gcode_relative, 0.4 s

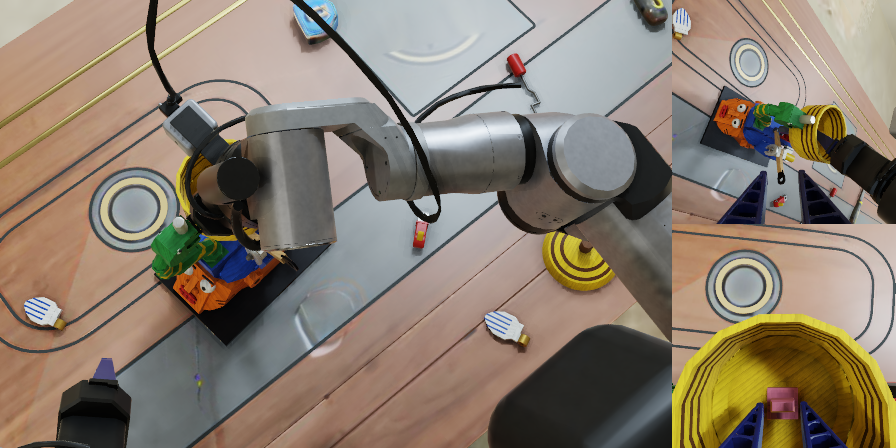R 527 31 217, 49 7 -87, 14 -99 0, 24. L 396 247 365, 70 -34 -63, 38 -57 73, 22. Camera 142 183 1201, 26 -21 -94, -63 -78 0

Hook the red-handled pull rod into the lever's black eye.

T1 G91 G1 X-16.7 Y-3.7 Z28.6 A0.0 B0.0 C0.0 S23.2
T2 G91 G1 X0.0 Y0.0 Z0.0 A0.0 B0.0 C0.0 S20.8
